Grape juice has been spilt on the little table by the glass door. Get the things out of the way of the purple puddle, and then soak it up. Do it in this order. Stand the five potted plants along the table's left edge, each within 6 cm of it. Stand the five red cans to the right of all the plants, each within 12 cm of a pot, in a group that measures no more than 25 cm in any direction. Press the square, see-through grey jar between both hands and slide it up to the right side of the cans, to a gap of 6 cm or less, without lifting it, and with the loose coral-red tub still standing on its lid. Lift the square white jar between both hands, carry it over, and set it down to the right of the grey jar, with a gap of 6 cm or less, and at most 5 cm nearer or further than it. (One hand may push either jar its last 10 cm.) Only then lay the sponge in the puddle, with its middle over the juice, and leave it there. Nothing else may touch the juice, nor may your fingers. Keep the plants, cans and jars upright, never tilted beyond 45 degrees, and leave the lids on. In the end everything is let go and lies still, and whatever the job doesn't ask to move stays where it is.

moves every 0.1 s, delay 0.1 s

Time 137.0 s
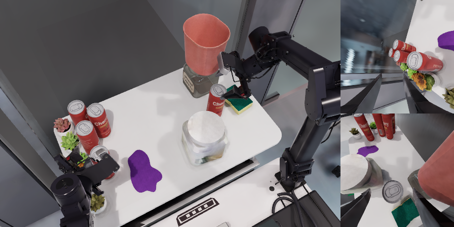C559 R538722409428570493490500600087 L442710345487536592544585472049

hold
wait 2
R498506499
R497514500
R496518501
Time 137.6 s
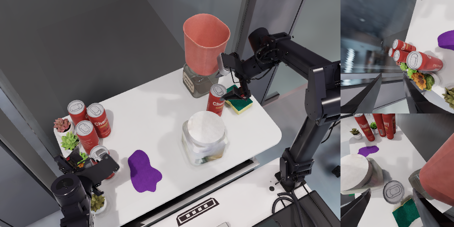C559 R538723408428569492490501600087 L442710344487537592544585472049

R496518503
R497515503
R498510503
R498508502
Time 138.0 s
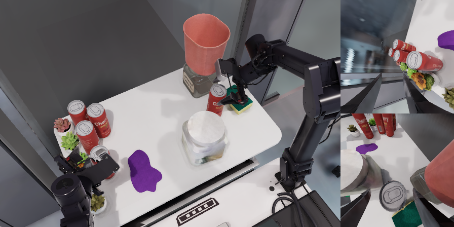C559 R537729408428569492490501599087 L442710344487537592544585472049

R498508502
R499509502
R499507502
R499507502
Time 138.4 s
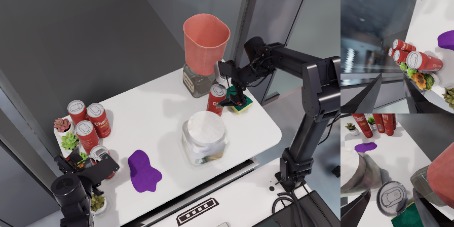C559 R537732408428569492490501599087 L442710344487537592544585472049

R499507502
R499506502500499499460
R500503502500499499460
R500501502501500499460
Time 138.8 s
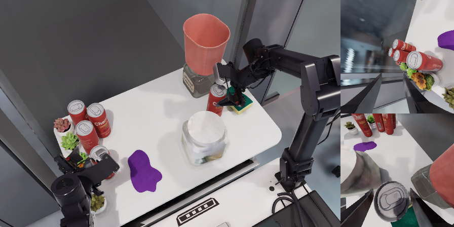C559 R536734408428569492490501599066 L442710344487537592544585472049

R501500501501500500460
R501500501501500500460
R500500501501500500460
hold
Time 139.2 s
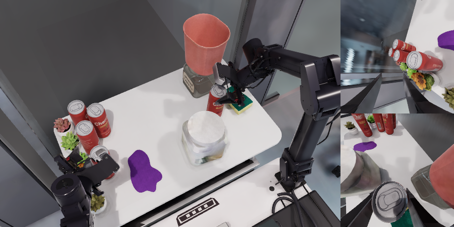C559 R536734408428569492490501599057 L442710344487537592544585472049

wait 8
R502489502501498501490
R503477502502497502490
R505463499501495504490
R506453496501494505490
R507444491499492505490
